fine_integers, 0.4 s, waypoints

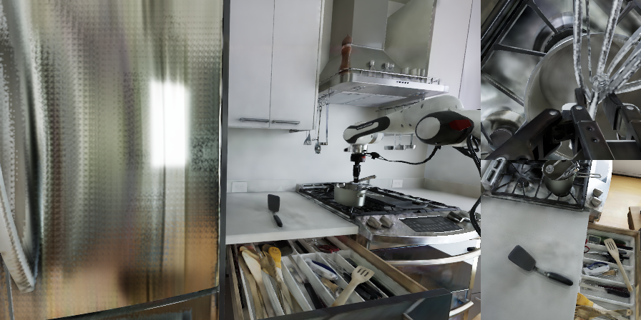R 621 -274 187, -1 1 -100, -51 86 2, 23. Camera -57 720 380, 94 -34 -9, -33 -94 3
62097,-27380,18740,8204,-30211,-252,2331

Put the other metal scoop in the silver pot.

62583,-27692,15552,7573,-29185,470,28
